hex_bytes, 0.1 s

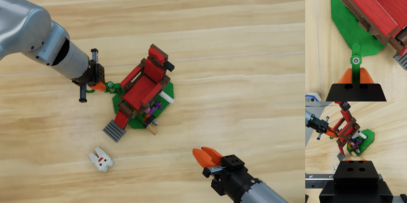R 100 569 67, -51 58 64, 83 52 18, 18. L -133 656 249, 26 97 2, 8 0 -100, 12. Camera 756, 0 95 30, 100 0 0

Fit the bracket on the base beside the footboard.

800800800800800800CAC7FA800816800800800FFF
